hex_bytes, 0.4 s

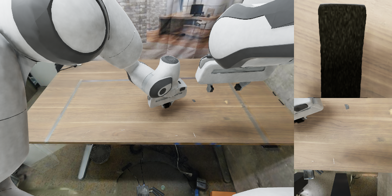R 240 310 332, 1 100 3, 100 -2 3, 78. L 86 567 486, 3 100 5, 94 -4 35, 27. Camera 621, -3 73 69, 100 4 0

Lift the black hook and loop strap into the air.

A8176D8CD98C9812AA0008797C67166EC882EA1ACC
